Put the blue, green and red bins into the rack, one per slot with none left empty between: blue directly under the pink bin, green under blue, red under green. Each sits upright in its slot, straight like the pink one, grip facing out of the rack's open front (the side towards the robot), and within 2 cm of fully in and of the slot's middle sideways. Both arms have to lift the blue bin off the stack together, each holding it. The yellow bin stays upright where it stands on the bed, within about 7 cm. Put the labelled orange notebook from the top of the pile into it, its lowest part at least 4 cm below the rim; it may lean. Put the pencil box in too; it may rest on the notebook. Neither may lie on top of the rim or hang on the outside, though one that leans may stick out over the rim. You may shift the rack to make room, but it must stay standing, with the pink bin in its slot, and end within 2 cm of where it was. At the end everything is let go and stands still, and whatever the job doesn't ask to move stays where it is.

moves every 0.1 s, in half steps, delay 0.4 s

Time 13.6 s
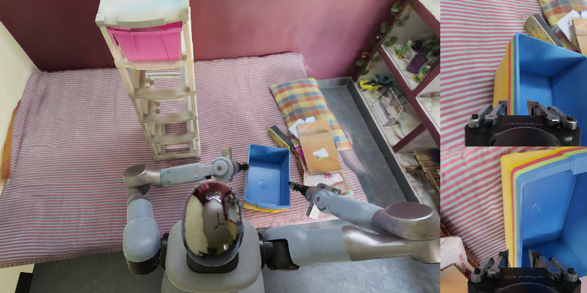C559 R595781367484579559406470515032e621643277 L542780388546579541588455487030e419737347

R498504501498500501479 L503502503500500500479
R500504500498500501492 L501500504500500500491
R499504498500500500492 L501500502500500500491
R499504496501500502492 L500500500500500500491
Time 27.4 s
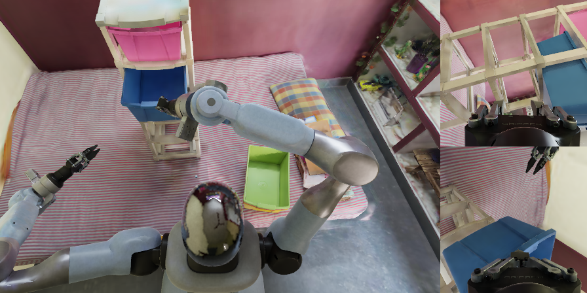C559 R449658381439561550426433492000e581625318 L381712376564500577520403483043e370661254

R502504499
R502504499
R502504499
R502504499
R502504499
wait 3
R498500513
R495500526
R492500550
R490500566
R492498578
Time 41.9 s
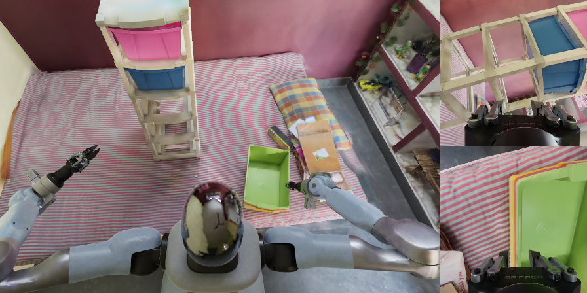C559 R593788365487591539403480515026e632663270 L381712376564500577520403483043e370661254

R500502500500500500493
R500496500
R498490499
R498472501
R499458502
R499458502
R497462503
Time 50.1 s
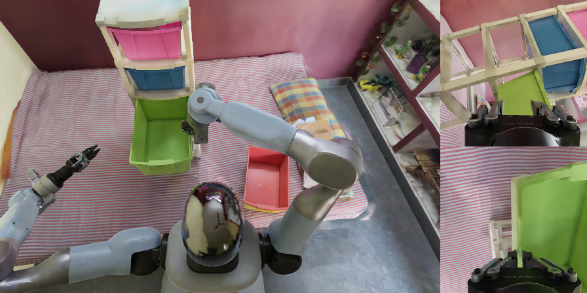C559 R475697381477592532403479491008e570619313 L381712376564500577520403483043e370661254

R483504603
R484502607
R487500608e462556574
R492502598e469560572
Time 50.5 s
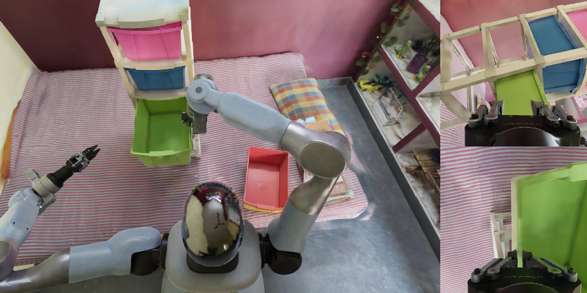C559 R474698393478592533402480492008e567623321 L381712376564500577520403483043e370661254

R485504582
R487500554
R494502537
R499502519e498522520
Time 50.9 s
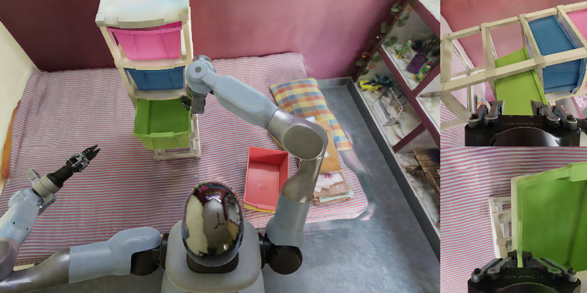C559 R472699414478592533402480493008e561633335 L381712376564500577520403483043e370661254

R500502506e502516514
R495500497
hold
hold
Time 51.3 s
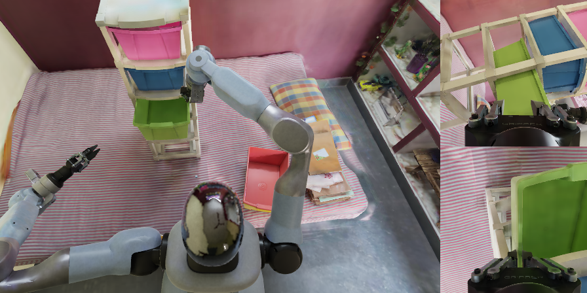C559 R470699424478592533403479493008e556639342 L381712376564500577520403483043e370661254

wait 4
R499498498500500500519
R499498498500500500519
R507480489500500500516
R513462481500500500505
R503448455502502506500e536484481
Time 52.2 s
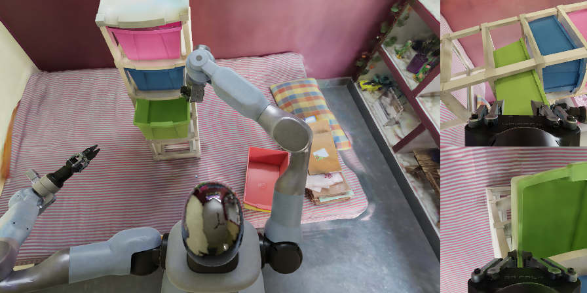C559 R470699425477592533403478493009e557640343 L381712376564500577520403483043e370661254

R490448432503502511500e553480474
R463468396506500521474
R444486375507502529474
R438504362507500529483
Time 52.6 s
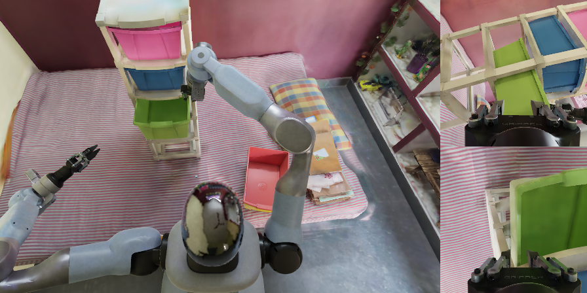C559 R470694422476591533403477494026e559639341 L381712376564500577520403483043e370661254

R438508362507500529500
R453534399506498521500
R468558435504498513500
R489572478
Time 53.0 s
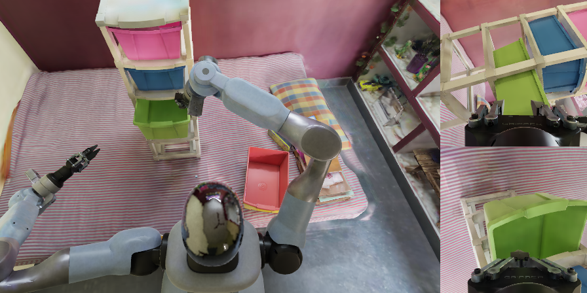C559 R461686402460584538409458497000e572635335 L381712376564500577520403483043e370661254

R501574502
R505546511
R505520503
hold
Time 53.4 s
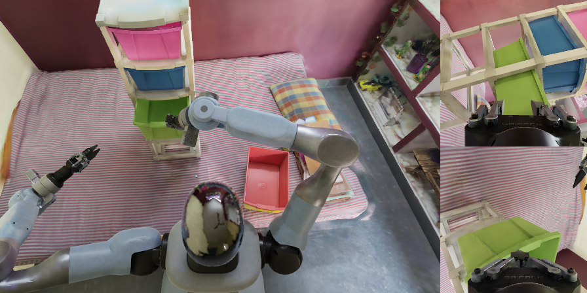C559 R452692386448575541417445495000e579635332 L381712376564500577520403483043e370661254

hold
hold
hold
R500504515
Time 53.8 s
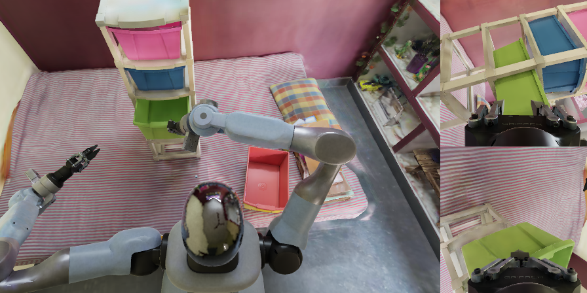C559 R452699386448575540417445495000e579637334 L381712376564500577520403483043e370661254

R498504530
R493506554
R492506571
R492504586
R494502590
R493500575
R497500559
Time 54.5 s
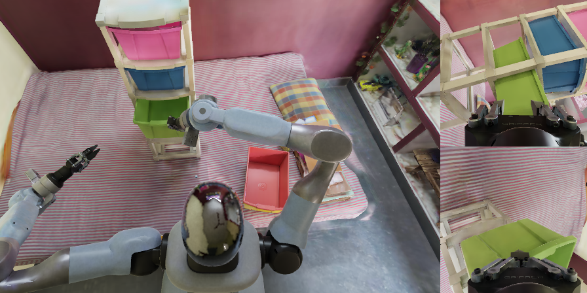C559 R451700393448575540416446494000e577638336 L381712376564500577520403483043e370661254

R497500532e493516517
R500502515e499514511
hold
hold
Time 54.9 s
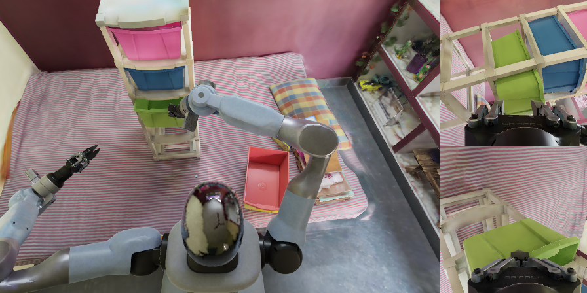C559 R450700408448575540416445495000e573641341 L381712376564500577520403483043e370661254

hold
R500500513
R498500521
R496502535
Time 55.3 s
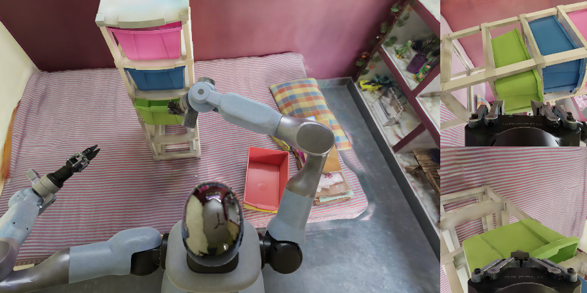C559 R449701410448575540416445495000e571643343 L381712376564500577520403483043e370661254

R496504543
R496502549
R496502549
R496502541e483524520
R497502532e489524518
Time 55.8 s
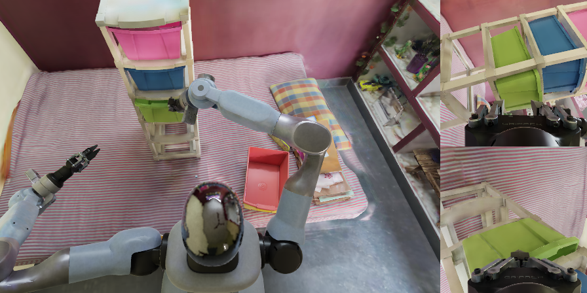C559 R449700415448575540416445495000e570644344 L381712376564500577520403483043e370661254

R496500514
R495500504
R499498504
R499498504
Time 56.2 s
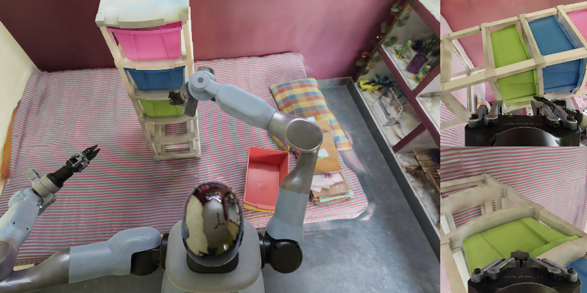C559 R449701424449575541416446495000e566647347 L381712376564500577520403483043e370661254

R499498504
R499498504
R499498504
R499498504
R511506486503502497500
R524516468505504494500
R552544451507510489531
R576568446509516483531
R594592445512516478526
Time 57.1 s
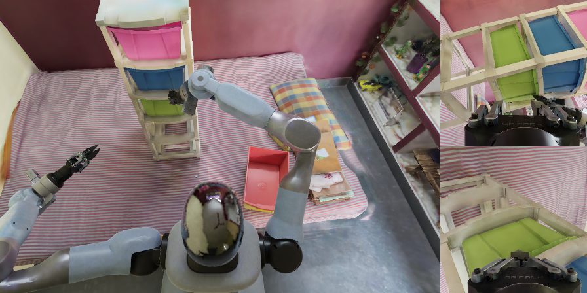C559 R449701424449576541416446495000e567648348 L381712376564500577520403483043e370661254

R598598450513514475509e548496479
R603604454515510473500e543502483
R601604455517506474500
R606604458517500472500
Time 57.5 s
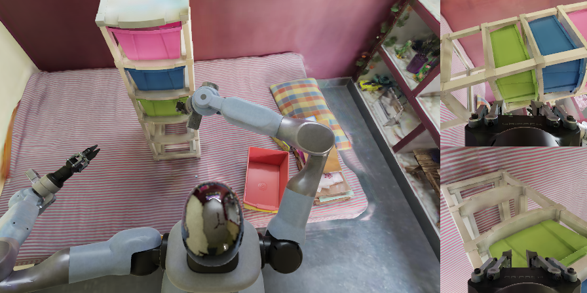C559 R461710418459576551412452501026e575646344 L381712376564500577520403483043e370661254

R606602458517496472500
R610598463517492472500
R613598460514488471500
R618592460511486474500
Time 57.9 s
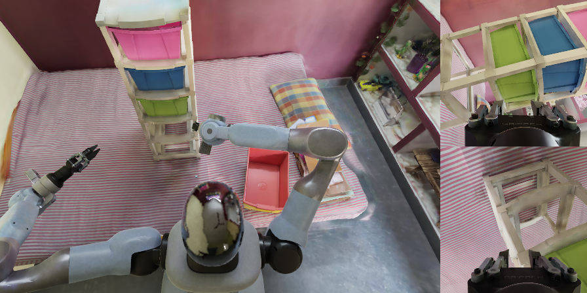C559 R482729412477574563405468503031e583646340 L381712376564500577520403483043e370661254

R620588460508486477500
R625580458502488479500
R627574456499490482500
R630562454494494487500
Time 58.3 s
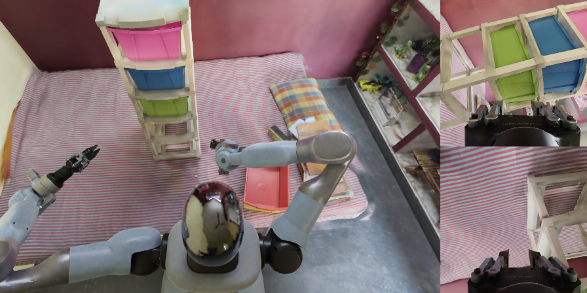C559 R504747406487568572401487494031e590646337 L381712376564500577520403483043e370661254

R633558450489496491500
R632546446486502496500e603528392
R631540442481506499500e602536373
R625534437479510506500
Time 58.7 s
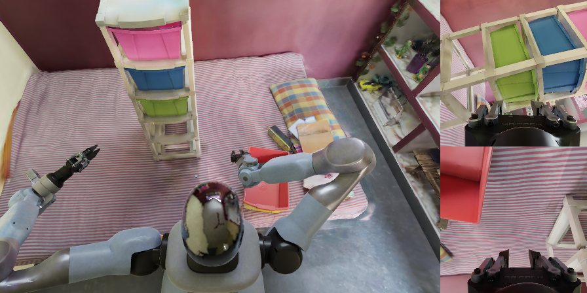C559 R529761399490568573401501485031e602648328 L381712376564500577520403483043e370661254

R625526437480516510500
R620526428481520514500
R620524426482524516500
R616528421482526518500
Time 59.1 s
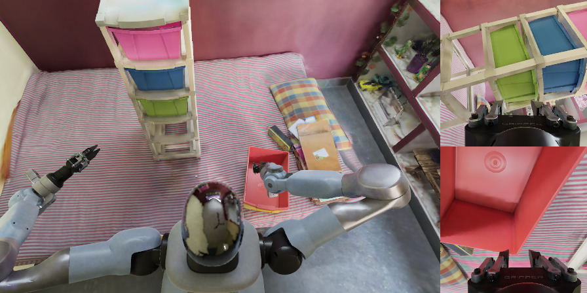C559 R555771388492576565401502486031e620653307 L381712376564500577520403483043e370661254

R613530418484528517500
R590528431488524514500
R567524446489518512500
R534512473493510506500
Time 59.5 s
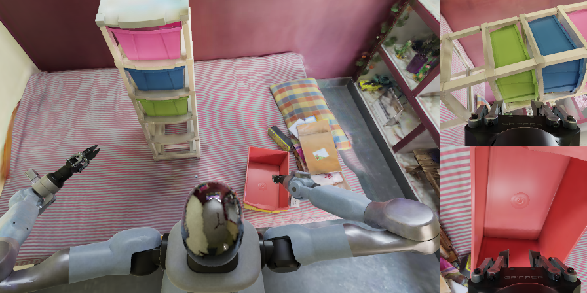C559 R578777373491583554401489499031e627652281 L381712376564500577520403483043e370661254

R516504491
hold
hold
hold
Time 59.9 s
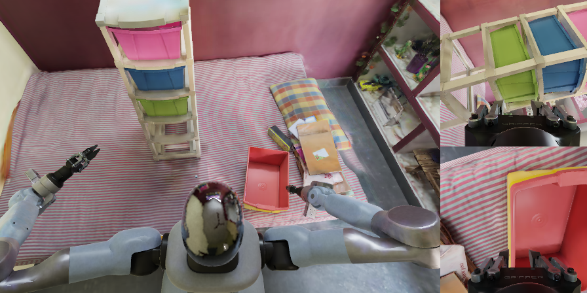C559 R593783361489587548403480514031e621644274 L381712376564500577520403483043e370661254

R499508504
R499520511
R496534516
R496540520
R496532516
R497520511
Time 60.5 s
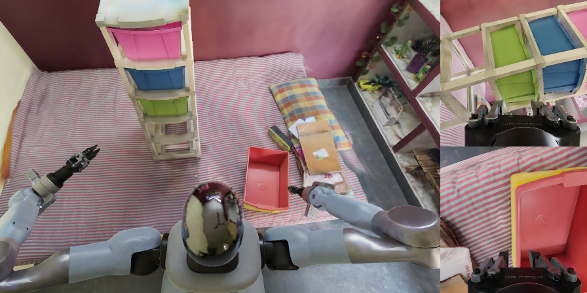C559 R594784361490587548403480516031e622645274 L381712376564500577520403483043e370661254

R500510506501500502469
R499506502501500502469
R500504500500500500479
R499504498500500500493
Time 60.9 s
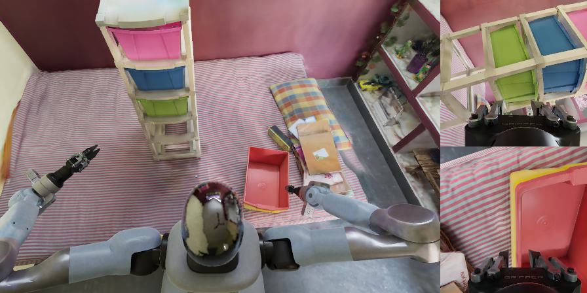C559 R594790364490587548403480516031e627652278 L381712376564500577520403483043e370661254

R499504498500500500493
R499504498500500500493
R499504498
R499504498
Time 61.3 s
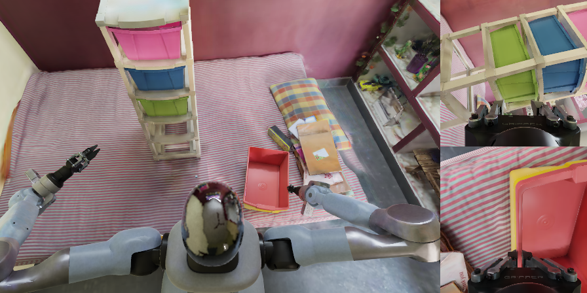C559 R594791365489587548403480516008e627653278 L381712376564500577520403483043e370661254

R499504498
R499504498
R499502496498500501514
R499502496498500501509
R499502496500500500506
R500504500
R499504498500500500484
R498506499498500501484
R500504500500500500491
R499504498500500500493
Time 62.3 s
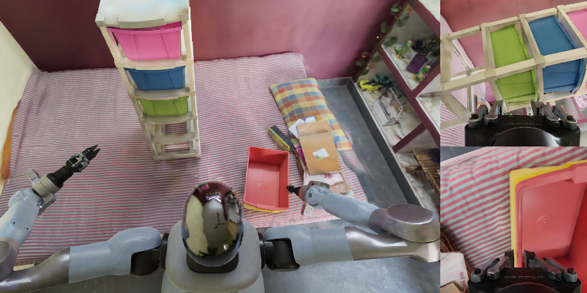C559 R594791365489587548403480516016e627653278 L381712376564500577520403483043e370661254

R499504498500500500493
R499504498498500501493
R499504498
R499504496
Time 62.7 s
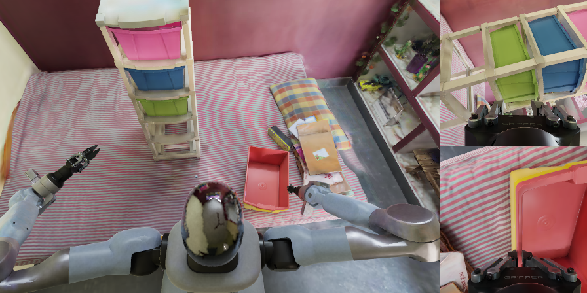C559 R594791365490587548403480516008e628654279 L381712376564500577520403483043e370661254

R499504496
R499504496
R499504496
R499504496
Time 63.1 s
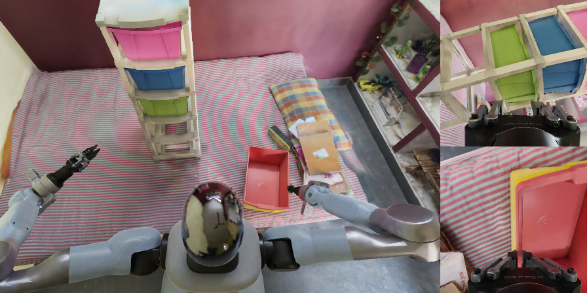C559 R594791365490587548403480515008e628653279 L381712376564500577520403483043e370661254

R499498498
R499490498
R499474498
R498460501
R497456505
R497460505
R497476505
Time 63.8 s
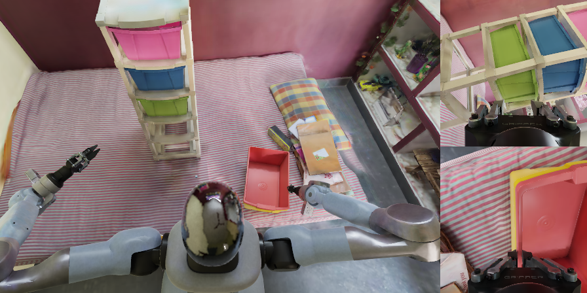C559 R594790364490588547403480516008e627652278 L381712376564500577520403483043e370661254

R497488503
R497496503
R497496503
R497496505
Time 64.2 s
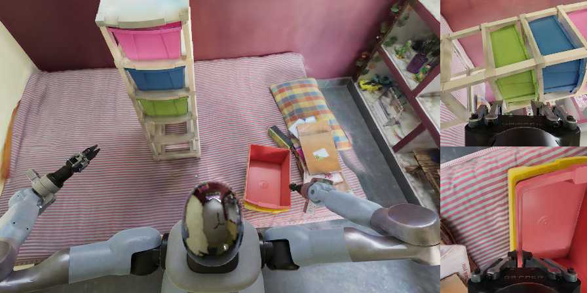C559 R594783364490588547403480516008e623646276 L381712376564500577520403483043e370661254

R499496504
R499496504
R497496505
R499496504
R499496504
R499496504
R499496504
R499496504
R499496504
R499496502
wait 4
R500478500
R500456500
R501424502
R499404502
R484396509504496499493
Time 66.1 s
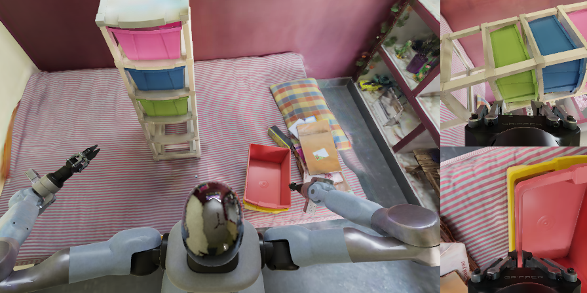C559 R593782364489587547403480516008e621644275 L381712376564500577520403483043e370661254

R468402512
R436422515500494500493
R416440519499490498493
R392462516498486499493
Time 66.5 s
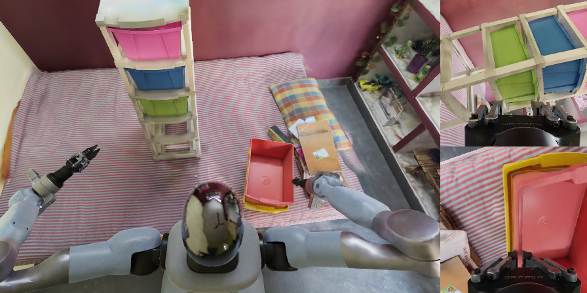C559 R593766364489587547403479516008e613635268 L381712376564500577520403483043e370661254

R381474515496486499493
R374482511496486499493e497490551
R374482511498484499493e492490557
R370484506498484501493
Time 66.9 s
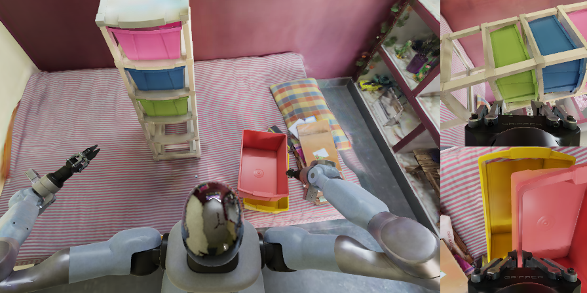C559 R580751368487587547403479512008e604628264 L381712376564500577520403483043e370661254

R375484500498486499493
R377486493498486499493
R376488491499486498493e458480561
R375488487499488498493e456482561
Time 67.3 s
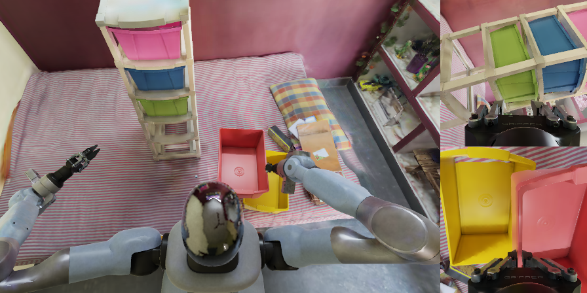C559 R554747370483588544402479504008e601625273 L381712376564500577520403483043e370661254

R373488486500488500493
R374486490500490500493
R375486494499492498493
R375484500e436494565
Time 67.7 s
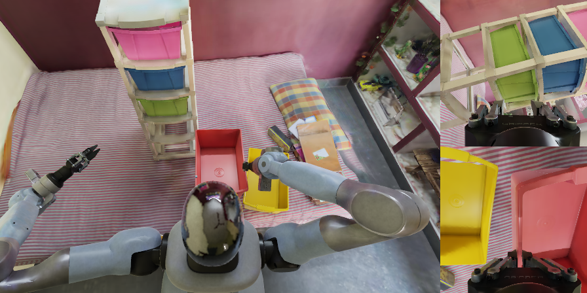C559 R529744369480589541402480496008e591619285 L381712376564500577520403483043e370661254

R372482505e448506576
R376484506499498502493
R383484508497498503493
R412486512e469518564
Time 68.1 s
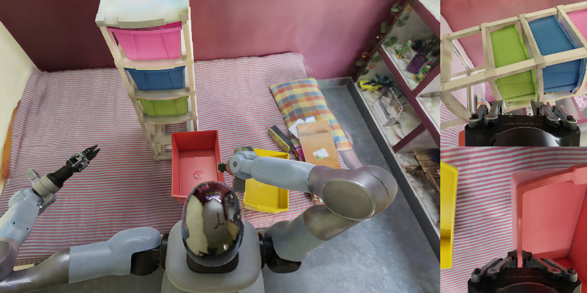C559 R504741366479589540402480492008e576615295 L381712376564500577520403483043e370661254

R433488512501502502493e491526567
R462494505
R482496503
hold
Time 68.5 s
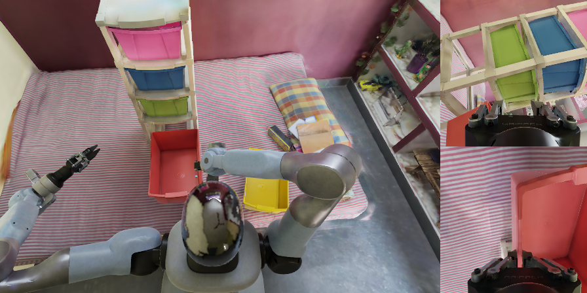C559 R482739367478590538402480491008e564615306 L381712376564500577520403483043e370661254

hold
hold
R500500508
R500498513
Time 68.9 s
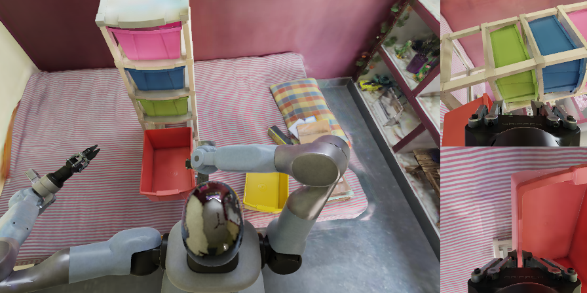C559 R475738368478590539402479492008e563618314 L381712376564500577520403483043e370661254

R499498519502502499493e516520533
R496496522e519526542
R493496519
R493492519
R498492521
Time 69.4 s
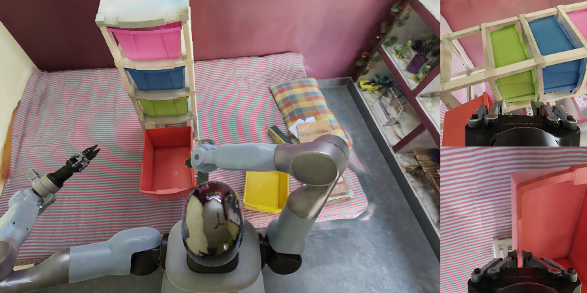C559 R476738369478590539402480492008e563619315 L381712376564500577520403483043e370661254

R499494523e519526534
R499496523e521532542
R492500521
R494498521
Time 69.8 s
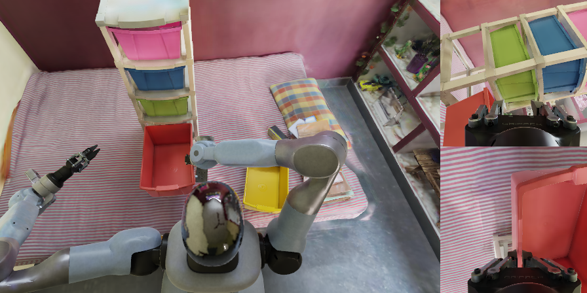C559 R475737373478589539402480492008e565622320 L381712376564500577520403483043e370661254

R497498518
R499500511e508518520
R499500504e508516520
hold
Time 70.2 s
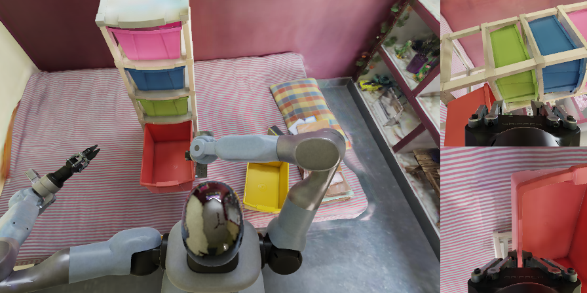C559 R474737377479589539402480493008e568626326 L381712376564500577520403483043e370661254

R498496501
hold
hold
hold
